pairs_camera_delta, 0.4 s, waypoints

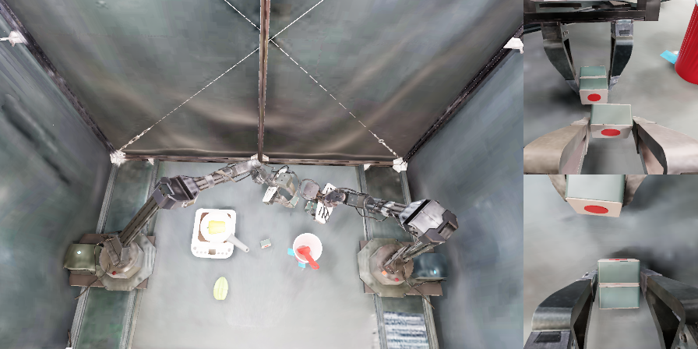R 192 126 1284, -45 21 87, 39 -82 41, 36. L 120 102 1263, 72 62 32, -48 77 -41, 36. Camera 1234, 2 -43 -90

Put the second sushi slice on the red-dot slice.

R: position x=+1 y=+0 z=+0 rotation rx=-0.1 ry=+0.2 rz=+0.0 grip=-14 | L: position x=-85 y=+71 z=-101 rotation rx=-0.6 ry=+12.6 rz=+24.8 grip=-14
